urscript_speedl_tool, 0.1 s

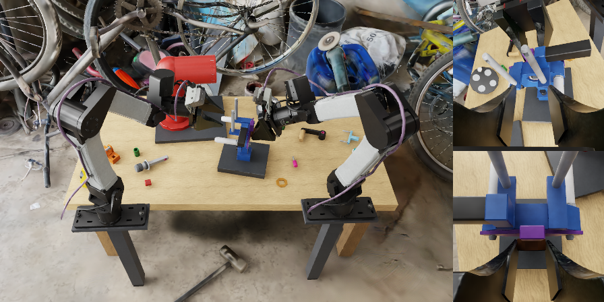R 97 854 827, -85 50 19, 21 -1 98, 34. L -17 784 821, 99 13 -5, -9 34 -94, 41. Camera 1402, 0 75 66, 100 0 0

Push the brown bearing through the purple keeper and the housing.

speedl(in_tool([-0.003, -0.006, 0.004, 0.02, -0.01, 0.04]), a=5) # right
rq_move(255) # right
speedl(in_tool([0.000, 0.000, 0.000, 0.00, 0.00, 0.00]), a=5) # left
rq_move(134) # left
